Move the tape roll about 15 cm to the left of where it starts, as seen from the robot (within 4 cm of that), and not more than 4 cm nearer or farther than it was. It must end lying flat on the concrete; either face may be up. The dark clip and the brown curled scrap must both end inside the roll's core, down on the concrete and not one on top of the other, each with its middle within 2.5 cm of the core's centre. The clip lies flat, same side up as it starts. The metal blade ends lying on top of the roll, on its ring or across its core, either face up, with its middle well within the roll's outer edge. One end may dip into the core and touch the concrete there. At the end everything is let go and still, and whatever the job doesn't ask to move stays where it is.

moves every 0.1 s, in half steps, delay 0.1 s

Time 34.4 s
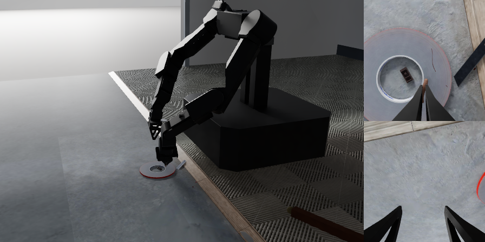C520 R460699731487599497518499402061e477602786 L476711676487590542596501528004e537619644

L470502506508424501500
L467504509508430501500
L459500525511438504500
L469508533511460504500
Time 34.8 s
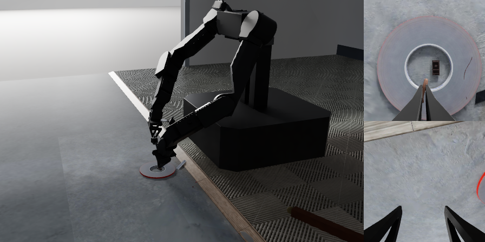C520 R460699731487599497518499402061e477602786 L468712671467590529570503571004e545626648

L488524527510478502500
L510534512504490495500
L513528505502496494500
L494504504
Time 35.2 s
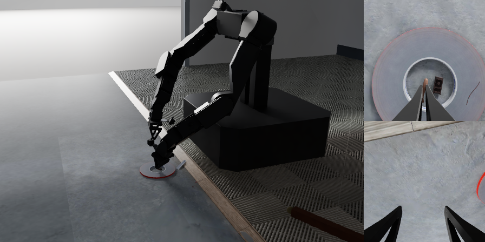C520 R460699731487599497518499402061e477602786 L468717674464589529563500578004e545627652

L490496509
L493496512
L497498514
L498498512
